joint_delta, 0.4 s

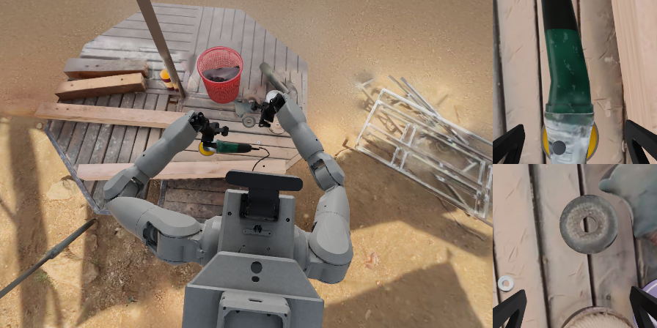R joints -47 -18 51 63 16 -32 72, 695 2 96, 2 40 -92, 100 -8 -1, 88. L joints 28 54 -41 -104 -9 31 78, 511 226 147, -1 -35 -94, -100 1 1, 84. Camera -2 31 1299, 33 2 -94, 11 -99 2

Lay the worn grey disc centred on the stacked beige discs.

R511554468465485471435502 L500500500500500500500501
